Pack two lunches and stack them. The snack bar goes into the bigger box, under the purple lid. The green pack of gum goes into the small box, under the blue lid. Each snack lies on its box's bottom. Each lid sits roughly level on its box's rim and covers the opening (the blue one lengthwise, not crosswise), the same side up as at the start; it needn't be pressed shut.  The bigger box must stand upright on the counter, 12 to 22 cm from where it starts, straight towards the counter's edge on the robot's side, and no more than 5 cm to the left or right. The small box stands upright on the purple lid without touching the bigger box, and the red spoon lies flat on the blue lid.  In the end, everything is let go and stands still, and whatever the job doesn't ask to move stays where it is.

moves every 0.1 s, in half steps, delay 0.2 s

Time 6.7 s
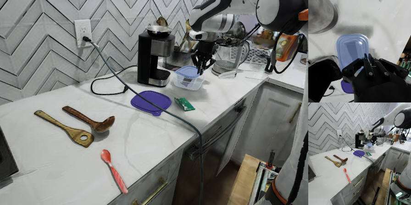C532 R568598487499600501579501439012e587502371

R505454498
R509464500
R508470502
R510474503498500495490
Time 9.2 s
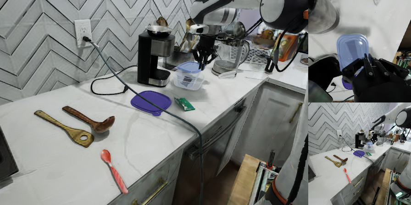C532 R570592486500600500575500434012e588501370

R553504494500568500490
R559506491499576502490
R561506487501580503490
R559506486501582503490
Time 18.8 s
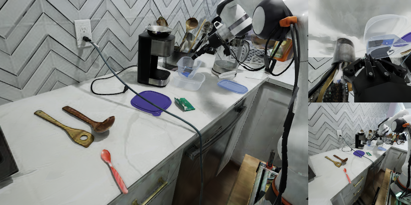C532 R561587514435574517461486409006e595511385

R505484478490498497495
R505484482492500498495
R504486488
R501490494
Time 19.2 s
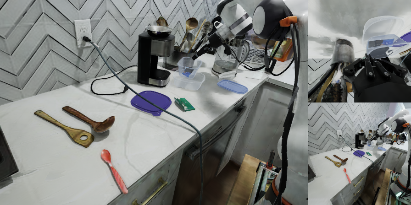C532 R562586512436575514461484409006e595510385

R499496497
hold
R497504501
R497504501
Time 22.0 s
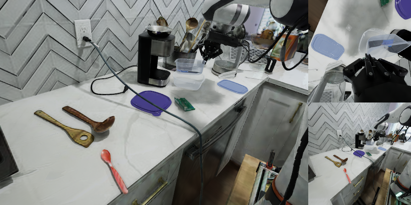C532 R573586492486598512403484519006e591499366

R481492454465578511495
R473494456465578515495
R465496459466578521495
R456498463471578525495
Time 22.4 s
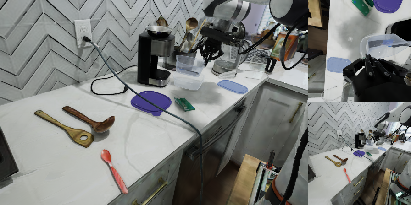C532 R572586484485599500420487558006e591498365

R452500467472578528495
R447504467473578533495
R445506464476578537495
R448510466477570542495
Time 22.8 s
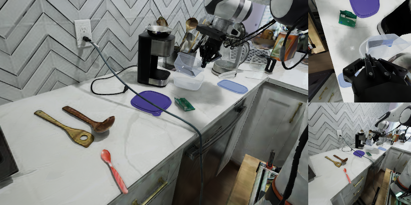C532 R566587480471596495455491589006e592498365

R452514470482562547495
R467514480483544550495
R483512489484528551495
R499510497487516550495
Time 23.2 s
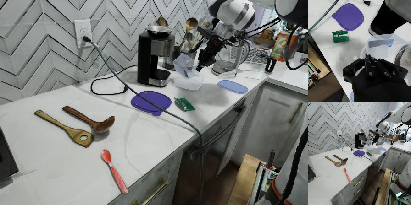C532 R560591476454589495481495598006e594498365

R505508503489506551495
R505512507491502552495
R502514510492500550495
R496514512492498550495
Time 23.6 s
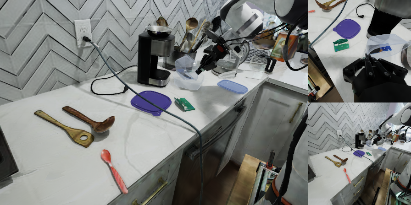C532 R562593474432573493490500600006e595500369

R490512515492498550495
R486508518493498544495
R488506518494498540495
R488500518498498529495
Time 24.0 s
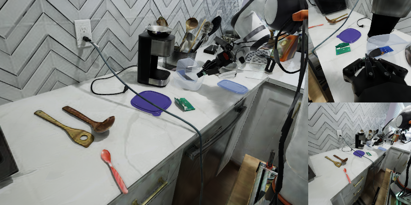C532 R562596474419557490490504599006e595503375

R489494517501496519495
R489490517503498511495
R490486515504498509495
R490486515502498508495
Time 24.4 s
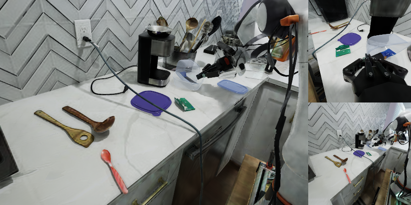C532 R562597474414550488489506599006e594507380

R492488514502498508495
R496492512503500506495
R500498509
hold
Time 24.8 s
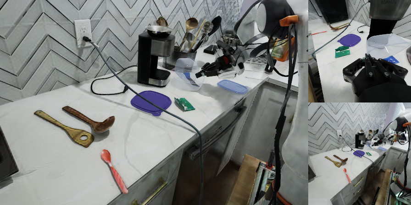C532 R561596475413548488489505599006e595507381

hold
hold
hold
hold
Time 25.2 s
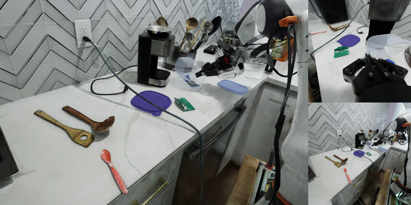C532 R561596476413547488489503599006e595507381

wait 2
R496486498501500489495
R495474497505500478495
R491462495511500458495
R489454492516502440495
R492448489521502427495
R499448486523502422495
R531458485528498422495
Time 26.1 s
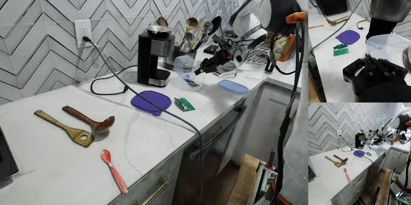C532 R558591477430571491486499599006e594502372

R562468485531492426495
R593478491531486428495
R609482495533484429495
R623488500535480430495
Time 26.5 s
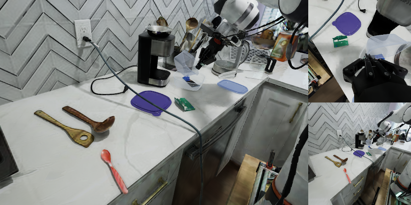C532 R567586477465594499477492597006e597496361

R629492501537476434495
R640498502540472438495
R649504500543468441495
R653510498543464444495
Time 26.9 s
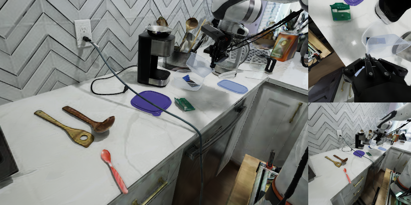C532 R586584480497599511464489593006e602493355

R654514496544462447495
R642522494542464455495
R624528493540466463495
R598532491535470473495
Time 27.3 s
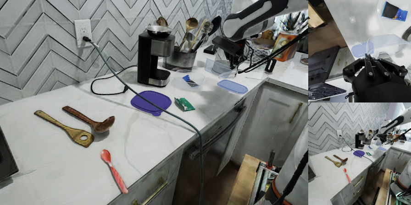C532 R613586482527591532446487583006e609491349

R577534491529472479495
R552532491524476485495
R535530494519480490495
R513532498514484496495
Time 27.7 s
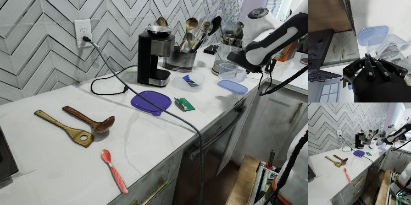C532 R632590482537580548435486574006e613491346

R497536501510488498495
R486540501506490501495
R478542502505490503495
R477542501504490505495
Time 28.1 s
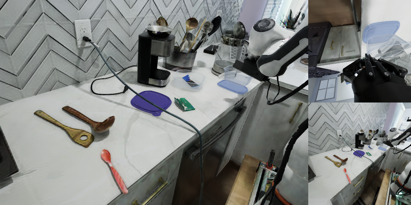C532 R637594482539576552432485572006e613491347

R479540500504492505495
R480530499504492505495
R480518499504492505495
R480512499503492504495
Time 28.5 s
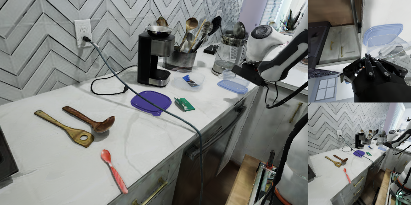C532 R637599482539575553432485571006e612492350

R479510498502492505495
R479510498502492505523
R479510498502492505523
R481510497501492503521
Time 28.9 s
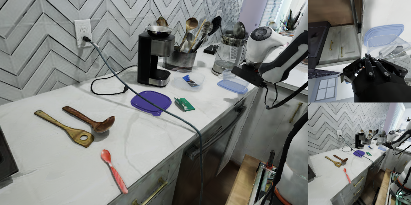C532 R636600482538575554431484571012e611492351

R487506495501494503512
R492502498
R496498500
R497496501
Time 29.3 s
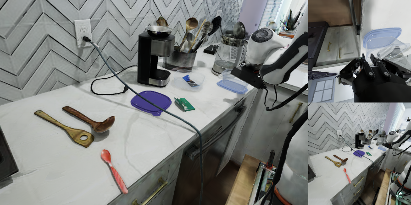C532 R634601482535576555429483569028e611492351

R498496499
hold
hold
hold
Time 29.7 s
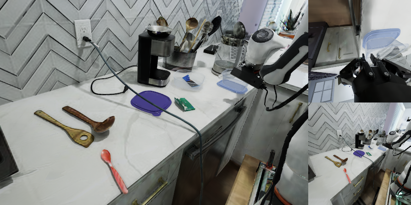C532 R634601482535576555429483568028e611492351

hold
hold
hold
hold
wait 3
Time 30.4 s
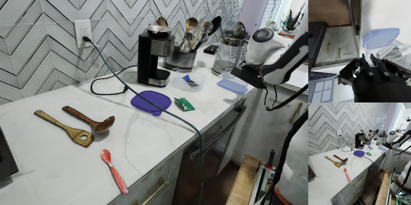C532 R634600482535575556429482568028e612492350

hold
R492480489
R484456483
R448438461489486499540
R413428442479470498540
R373446423465450497540
